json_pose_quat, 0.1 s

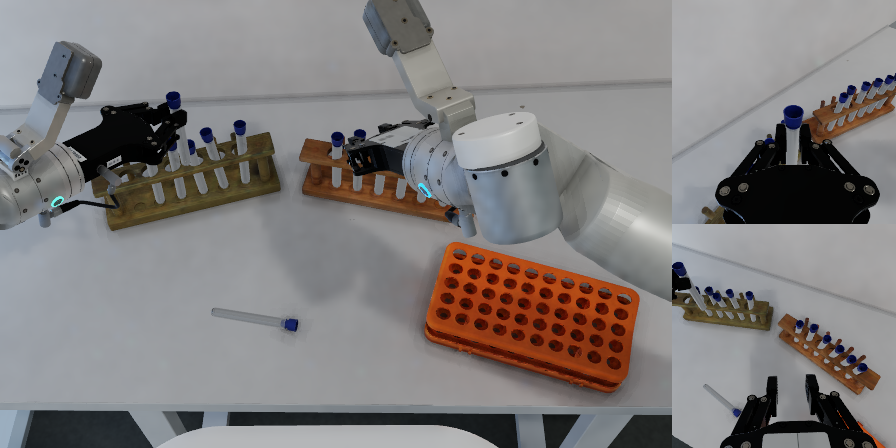R 527 -8 283, 68 34 -64, 45 -89 0, 27. L 615 214 226, 73 -63 -27, -65 -76 1, 12. Camera 24 7 878, 56 3 -83, 1 -100 -3
{"right": {"position": [0.527, -0.008, 0.283], "rotation": [0.096, -0.882, -0.210, -0.411], "gripper": 0.027}, "left": {"position": [0.615, 0.214, 0.226], "rotation": [0.212, 0.749, -0.274, 0.565], "gripper": 0.012}}

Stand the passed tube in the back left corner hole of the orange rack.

{"right": {"position": [0.527, -0.008, 0.282], "rotation": [0.097, -0.882, -0.210, -0.411], "gripper": 0.026}, "left": {"position": [0.607, 0.190, 0.226], "rotation": [0.228, 0.738, -0.291, 0.564], "gripper": 0.000}}
